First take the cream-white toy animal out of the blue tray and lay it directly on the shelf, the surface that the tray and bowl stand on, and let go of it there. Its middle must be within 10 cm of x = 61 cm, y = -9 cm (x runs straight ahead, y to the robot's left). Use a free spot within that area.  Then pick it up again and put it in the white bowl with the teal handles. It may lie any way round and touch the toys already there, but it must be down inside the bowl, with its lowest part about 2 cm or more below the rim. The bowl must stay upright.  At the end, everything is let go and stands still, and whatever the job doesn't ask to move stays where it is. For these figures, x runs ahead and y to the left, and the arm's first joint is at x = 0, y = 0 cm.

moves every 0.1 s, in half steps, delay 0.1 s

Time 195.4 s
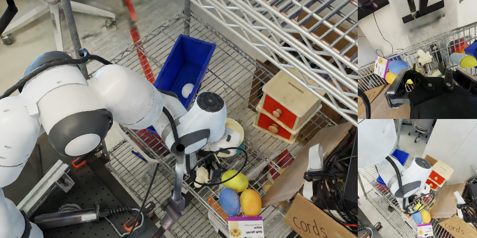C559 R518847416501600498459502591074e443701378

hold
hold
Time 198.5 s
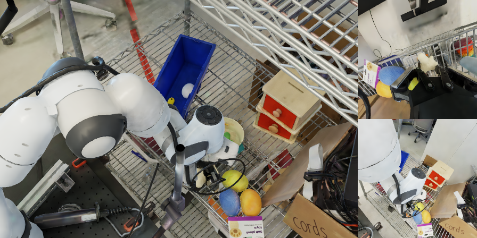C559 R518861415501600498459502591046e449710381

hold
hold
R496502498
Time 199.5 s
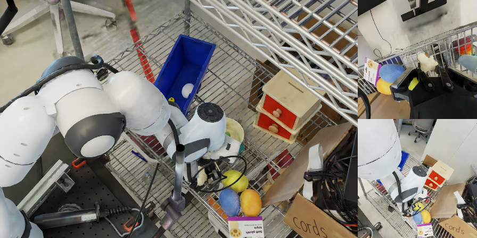C559 R520857417502600498459503591046e448708381

R474386500502488500490
R468402496502488500490
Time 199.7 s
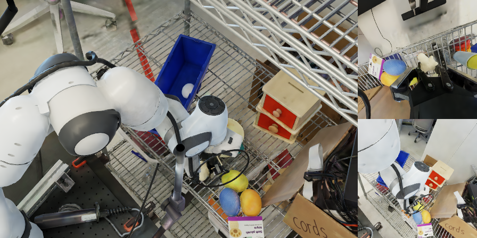C559 R521852418503600498459503591046e446705380

R467432490502490500490
R471456488502492502490
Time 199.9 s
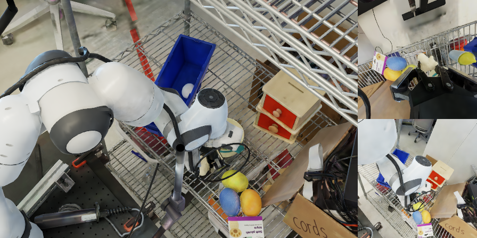C559 R520845419503600498457503590046e443701379

R473472486502492502490
R477480487502492502490
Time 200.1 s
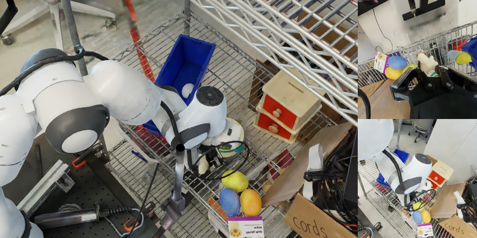C559 R520844419503600498457503590046e442700378

R479480489502492502490
R481478491502492500490
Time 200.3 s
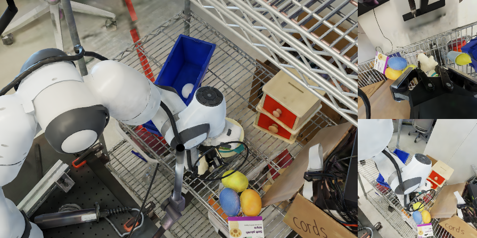C559 R519844418503600498456503590046e442700378

R483478491
R487480493
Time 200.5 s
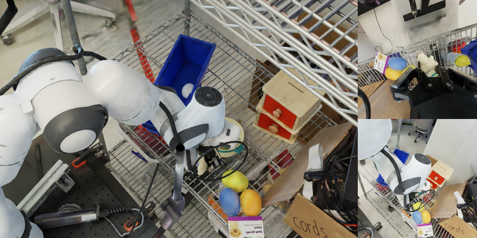C559 R518843418503600498454503589046e441698378

R494486494
R498494498
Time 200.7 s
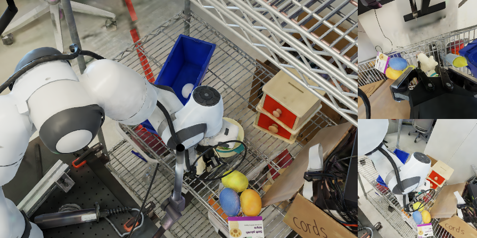C559 R517841417503600499454502589046e440697377

hold
R504506504
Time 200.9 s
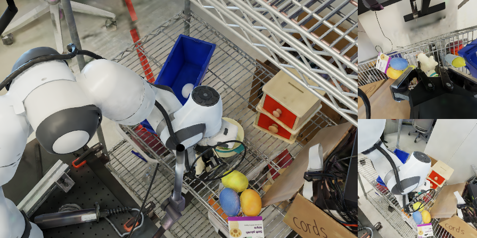C559 R516840417503600499454502589046e439696376

R504508506
R506508504
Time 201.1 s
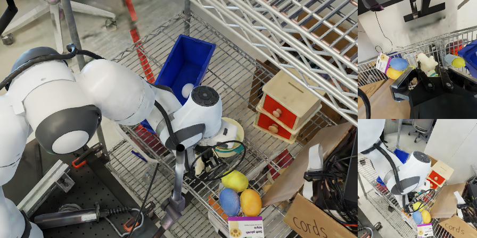C559 R516840417503600499454502589046e439696376

R506508504
R506508504
R506508504
R506508502
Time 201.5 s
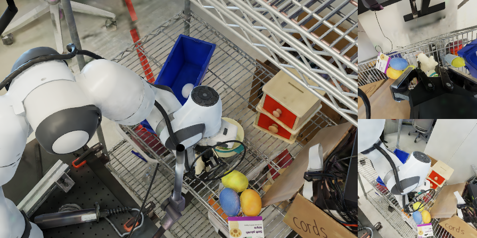C559 R516840417503600499454502589046e439696376

R504506502
R506504502
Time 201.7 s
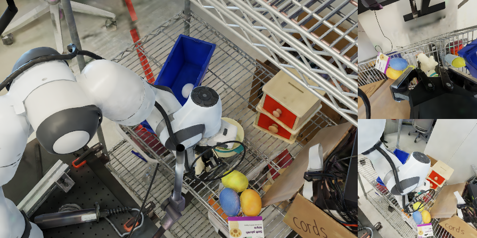C559 R516841417503600499454502589046e439697376

R506500502
R506498502
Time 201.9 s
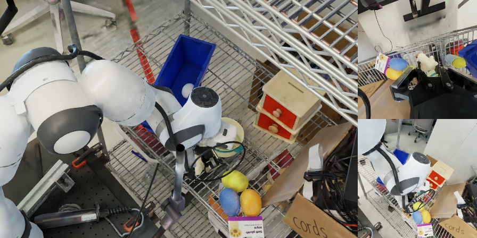C559 R516841417503600499454502589046e439697376

R506498502
R504498502
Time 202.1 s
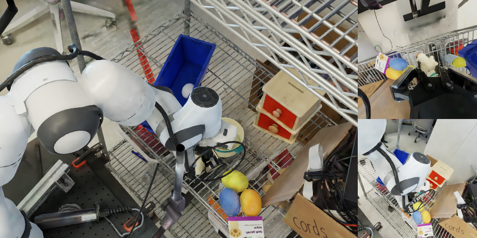C559 R517841417503600500454502589046e440697376

hold
hold
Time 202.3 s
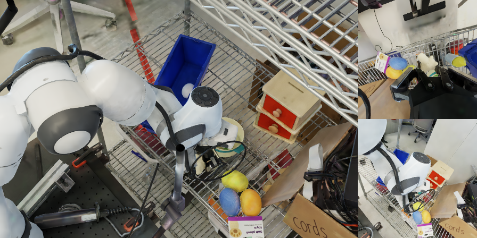C559 R517841417503600500454502589046e440697376

hold
hold
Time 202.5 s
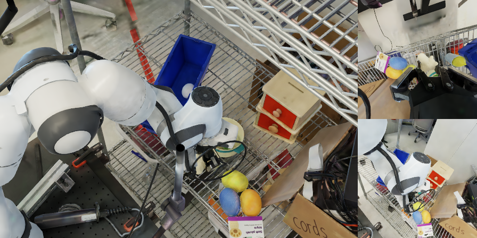C559 R517841418503600500454502589046e440697376

hold
R505496518500498502490
R512490537502496500490
R524486563504492500490
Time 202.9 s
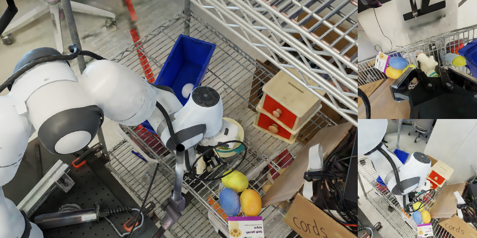C559 R518841419504600500453502588046e440697377

R530486582504488500490
R528488584504486500490
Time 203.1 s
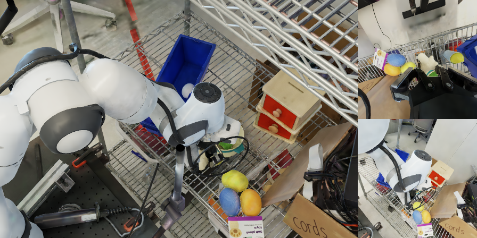C559 R520839424505600501452501588046e440698378

R536492586504484502490
R542496583504484502490
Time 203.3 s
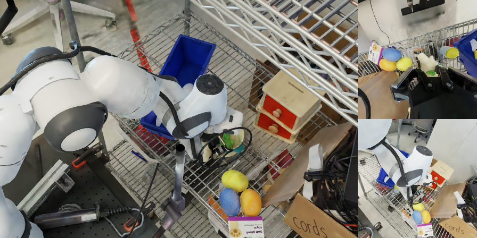C559 R522838430505600503449500586046e441700379

R543500575502486502490
R549510575504486500490
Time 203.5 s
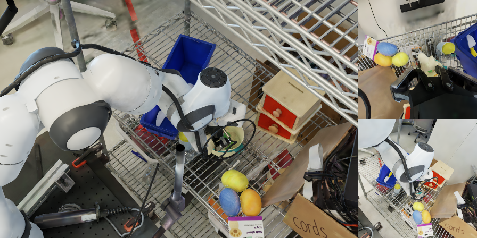C559 R526837436505600504447499585046e443702381

R553520577504484500490
R542520559502486500490
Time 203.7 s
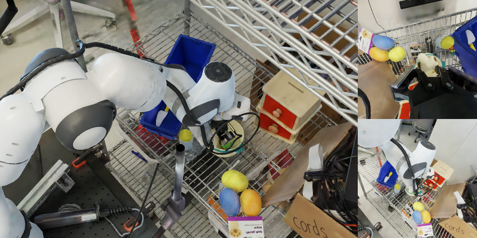C559 R529838441506600505444499583046e445706383

R537536548502490502490
R531548540500492502490
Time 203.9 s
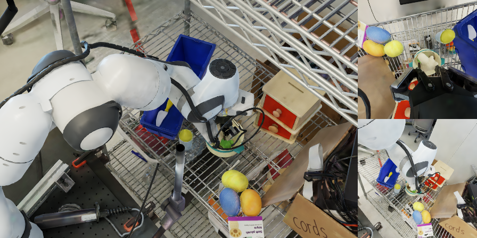C559 R532840444506600506443499582046e447709385

R522558531500494502490
R518564525
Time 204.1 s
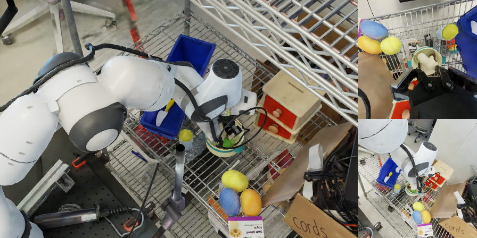C559 R534843446506600506442498582046e449713386

R511560519
R511552515
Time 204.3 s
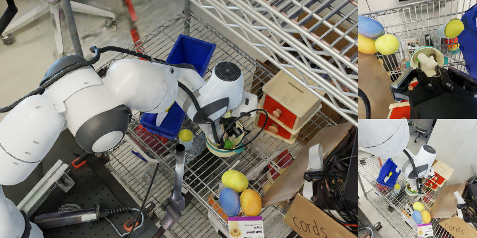C559 R534848447505600506442498581046e451717387

R511536513
R511526511
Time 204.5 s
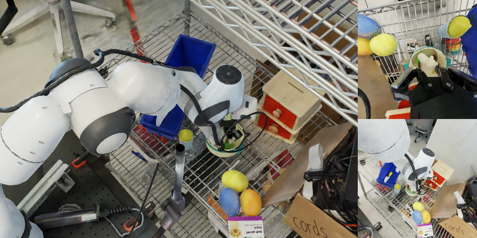C559 R534852447504600506442498581046e452720388

R511512509
R509504509502496496490
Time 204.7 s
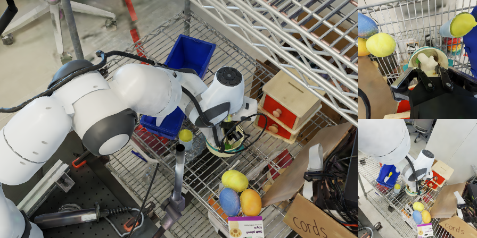C559 R534854448504600506442497581046e453721388

R509500507502496496490
R507498508502496496490
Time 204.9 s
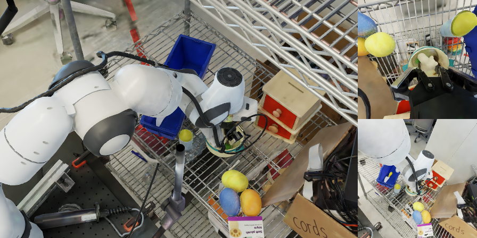C559 R534854448504600506442497581046e453721388

R507498508502496496520
R506500506502496496520
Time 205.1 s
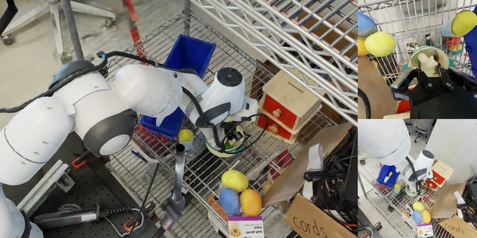C559 R535854448504600506442498581046e453721389

R504500504502496498520
R502500502500498498513
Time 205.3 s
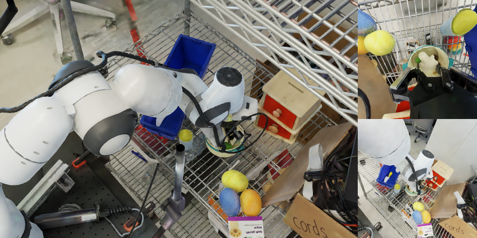C559 R535854449505600507441498581063e453721389

hold
hold
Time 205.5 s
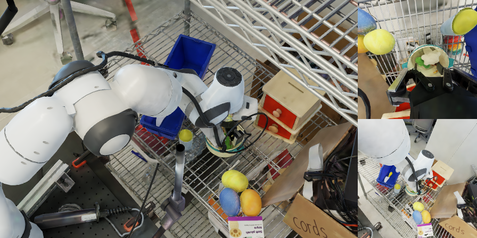C559 R535854449505600507440498580066e453722389

hold
hold
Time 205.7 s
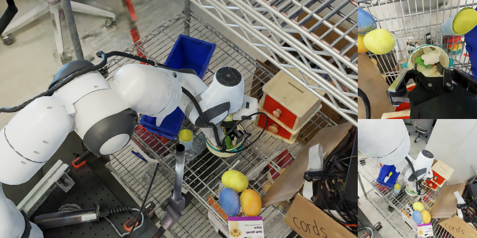C559 R535854449506600507440498580066e453722389

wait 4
R498482498
R498464498
R494430494
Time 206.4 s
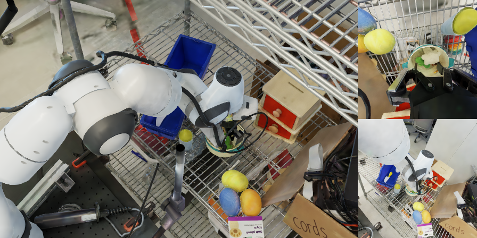C559 R536853449506600507441498580066e452721389

R489398491
R475370480
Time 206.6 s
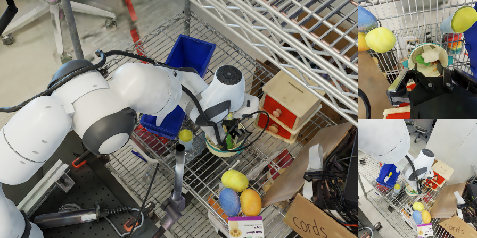C559 R537849450507599508441498581066e451719388

R456356467
R441362456496498506500
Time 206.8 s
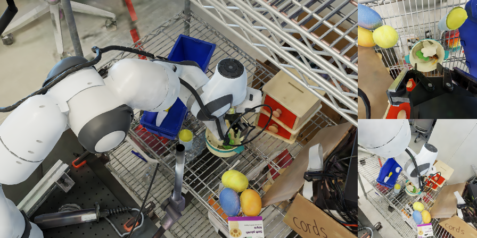C559 R538840450508599508441498581066e449714387

R430376448496498506500
R433404450496498506500
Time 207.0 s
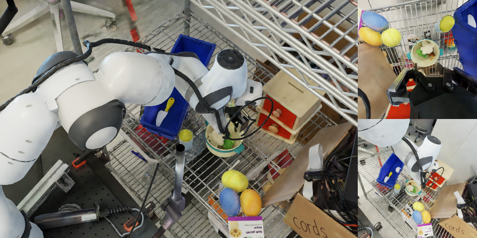C559 R536830449508599508441498581066e446708385

R439430452496498506500
R449458457496498506500
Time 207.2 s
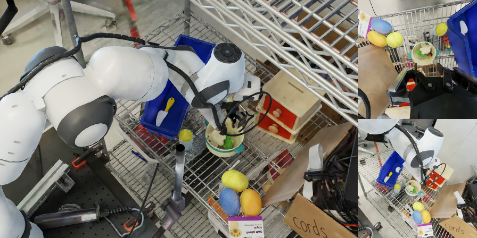C559 R534824447508599508441498580066e442703383

R460478465496500506500
R466490470496500506500
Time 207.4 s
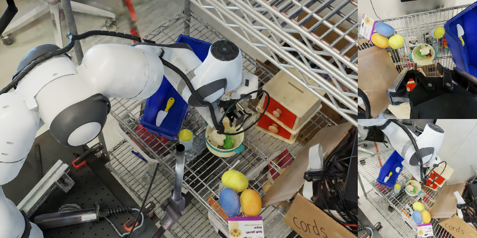C559 R532822446508599508441498580066e441701382

R472494476496500506500
R474492478496498506500
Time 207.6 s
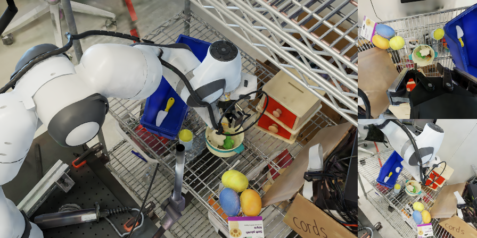C559 R531822446508599508441498581066e440700382

R477490480496500506500
R481490481
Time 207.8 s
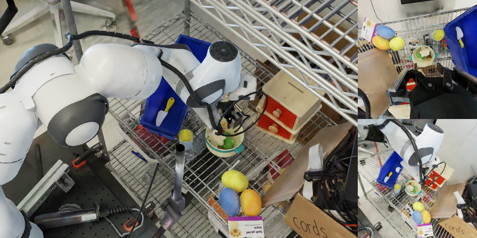C559 R530823444507600507441498581066e440700382

R485490487
R490492495
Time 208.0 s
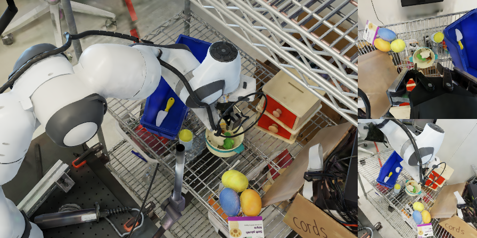C559 R529822443506600506441498581066e439699381

R494498500
R498502502
